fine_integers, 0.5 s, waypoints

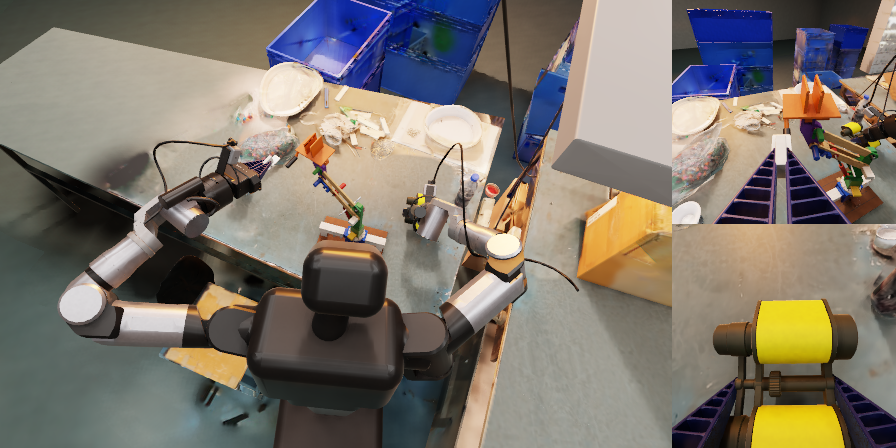R 547 -301 65, 62 -5 -78, -8 -100 0, 89. L 452 210 423, 80 -56 -22, -56 -83 6, 10. Camera -172 -22 1221, 49 3 -87, 8 -100 1
54673,-30059,6485,29315,-1198,10335,8856,45241,21029,42327,20925,-5920,16490,966

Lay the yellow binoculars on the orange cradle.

55219,-22477,22965,28514,1358,12290,4778,45235,21004,42342,20930,-5911,16494,0
